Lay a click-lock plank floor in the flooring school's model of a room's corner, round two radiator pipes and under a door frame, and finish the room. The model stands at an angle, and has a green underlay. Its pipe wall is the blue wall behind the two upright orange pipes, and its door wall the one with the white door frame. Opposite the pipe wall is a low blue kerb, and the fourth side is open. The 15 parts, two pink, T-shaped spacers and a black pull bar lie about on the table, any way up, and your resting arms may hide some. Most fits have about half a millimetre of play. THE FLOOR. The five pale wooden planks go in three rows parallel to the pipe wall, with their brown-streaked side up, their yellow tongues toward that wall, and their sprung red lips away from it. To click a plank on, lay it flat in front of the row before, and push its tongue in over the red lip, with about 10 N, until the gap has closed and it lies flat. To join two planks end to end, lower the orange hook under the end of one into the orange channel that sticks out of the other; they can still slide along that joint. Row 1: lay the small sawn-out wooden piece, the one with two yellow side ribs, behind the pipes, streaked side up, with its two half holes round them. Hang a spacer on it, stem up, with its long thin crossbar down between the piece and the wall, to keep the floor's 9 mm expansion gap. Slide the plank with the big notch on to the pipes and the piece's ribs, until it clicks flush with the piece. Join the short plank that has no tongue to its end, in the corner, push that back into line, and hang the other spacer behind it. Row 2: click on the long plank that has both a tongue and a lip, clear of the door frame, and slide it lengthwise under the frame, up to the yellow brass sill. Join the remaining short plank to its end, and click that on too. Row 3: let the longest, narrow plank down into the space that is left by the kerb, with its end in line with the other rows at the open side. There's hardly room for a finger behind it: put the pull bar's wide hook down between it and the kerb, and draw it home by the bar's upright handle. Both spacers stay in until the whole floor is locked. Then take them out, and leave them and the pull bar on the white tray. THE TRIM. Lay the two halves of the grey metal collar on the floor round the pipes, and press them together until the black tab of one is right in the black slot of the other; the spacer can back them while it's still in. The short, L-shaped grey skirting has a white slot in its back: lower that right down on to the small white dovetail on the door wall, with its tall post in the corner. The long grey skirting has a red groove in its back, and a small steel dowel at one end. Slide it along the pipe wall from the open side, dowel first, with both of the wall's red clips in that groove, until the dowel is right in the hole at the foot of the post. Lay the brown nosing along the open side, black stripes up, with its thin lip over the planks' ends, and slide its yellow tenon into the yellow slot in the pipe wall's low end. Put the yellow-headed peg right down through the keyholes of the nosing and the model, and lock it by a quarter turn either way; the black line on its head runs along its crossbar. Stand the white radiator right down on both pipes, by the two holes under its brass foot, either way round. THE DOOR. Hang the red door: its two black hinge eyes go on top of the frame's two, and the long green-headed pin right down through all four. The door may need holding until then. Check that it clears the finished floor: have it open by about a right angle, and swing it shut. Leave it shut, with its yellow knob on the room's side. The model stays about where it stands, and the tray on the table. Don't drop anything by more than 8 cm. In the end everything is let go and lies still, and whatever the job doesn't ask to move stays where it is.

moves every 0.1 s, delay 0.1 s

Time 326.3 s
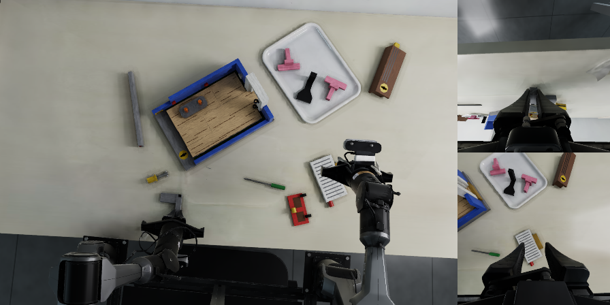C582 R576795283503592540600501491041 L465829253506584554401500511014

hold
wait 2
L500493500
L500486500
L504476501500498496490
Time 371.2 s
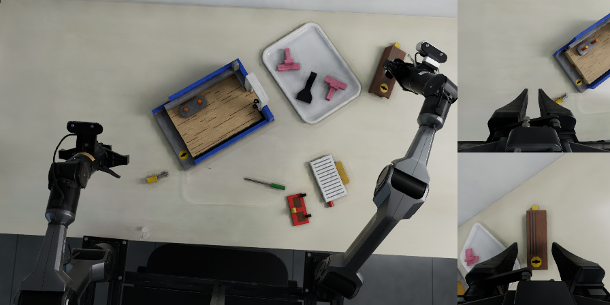C582 R617816350487587548586533462068 L422795293506592538600497491022

R500500502 L494495501501500503500
R500500503 L494495501
R500500503 L494495501
R500500503 L494495501
R500499503 L494495501
R500499503 L494495501
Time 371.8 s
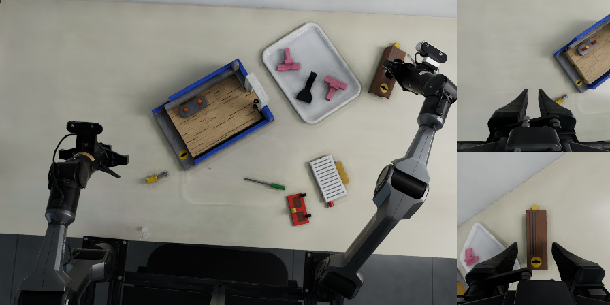C582 R617816350487587548586533462068 L421795294506592539600498491022

R500499502 L495496501
R500500502 L497496501
R500500502 L498497501
R500500502 L499497501
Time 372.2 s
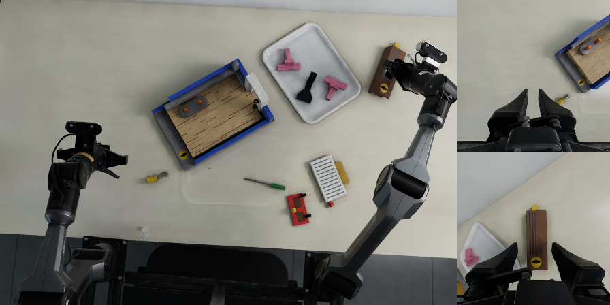C582 R617816350487587548586533462068 L421795294504592539600500490022

R500500502 L499497501
R500500502 L499497501
R500500502 L499497501
R500500502 L499497501
L499497501
hold
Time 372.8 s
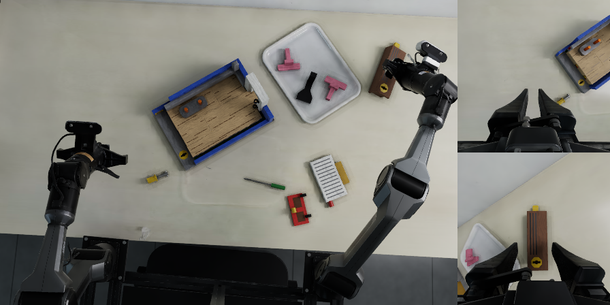C582 R617816351487587548586534463068 L420794294504592539600500490022

hold
hold
hold
hold
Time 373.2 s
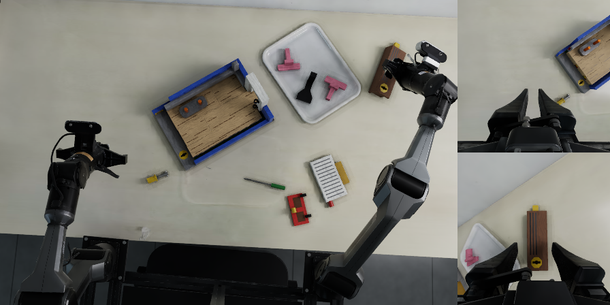C582 R617816351487587548586534463068 L420794294504592539600500491022

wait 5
R499507503
R499514505
R498517506
R498516505
